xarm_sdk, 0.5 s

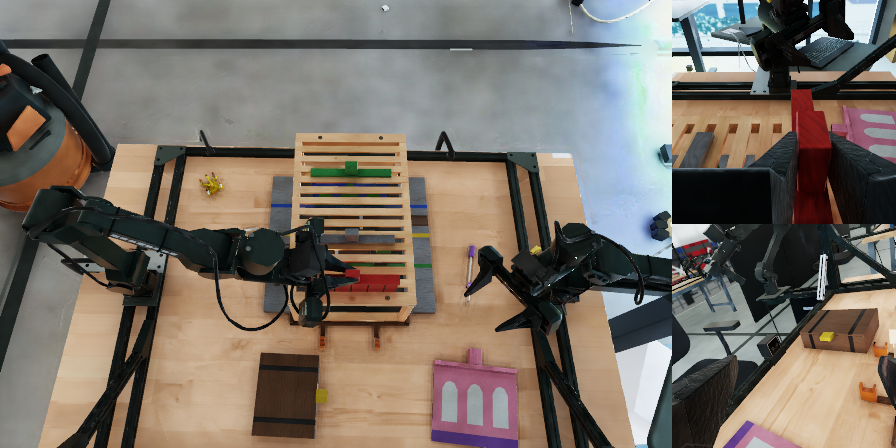R -89 -256 217, -54 84 -10, 82 49 -29, 80. L -42 -10 256, 1 -95 -31, -100 -1 0, 14. Camera -297 12 1047, 41 1 -91, 2 -100 0
right.set_servo_cartesian([-89.0, -255.9, 216.6, -108.3, -72.2, 50.2])
right.set_gripper_position(850)
left.set_servo_cartesian([-41.7, -10.1, 256.4, 179.8, -71.8, -89.1])
left.set_gripper_position(148)

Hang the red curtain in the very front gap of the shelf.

right.set_servo_cartesian([-89.0, -255.9, 216.6, -108.4, -72.1, 50.3])
left.set_servo_cartesian([-42.1, -10.4, 235.0, 180.0, -71.8, -89.3])
left.set_gripper_position(0)
